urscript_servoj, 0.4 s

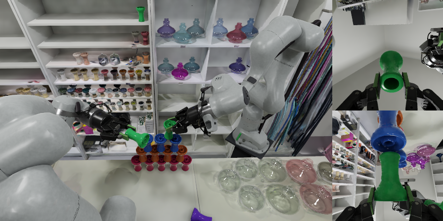R joints 68 -20 9 -145 -73 148 -78, 196 33 544, 67 44 -60, -55 84 0, 55. L joints 38 23 -60 -116 -39 58 -46, 241 214 598, -97 -26 -1, 26 -97 0, 43. Camera -206 473 1136, 53 -55 -65, -72 -69 0
servoj([1.1813, -0.3453, 0.1546, -2.5342, -1.2724, 2.5764, -1.3664]) # right
rq_move(96) # right
servoj([0.6562, 0.4033, -1.0398, -2.0262, -0.6845, 1.0139, -0.8040]) # left
rq_move(131) # left

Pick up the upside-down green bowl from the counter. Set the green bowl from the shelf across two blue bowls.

servoj([1.1770, -0.3150, 0.1557, -2.5134, -1.2767, 2.5834, -1.3598]) # right
rq_move(213) # right
rq_move(247) # left
